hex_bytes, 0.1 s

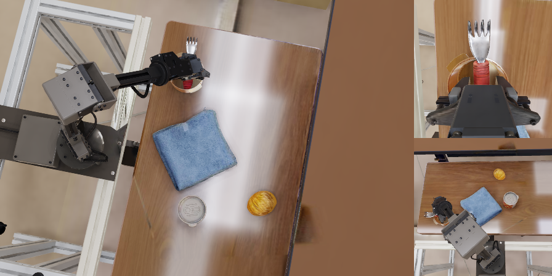R -39 1134 327, 4 97 23, 99 0 -15, 37. Camera 1170, 0 99 15, 100 0 0

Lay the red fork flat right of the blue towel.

800804820800800800456
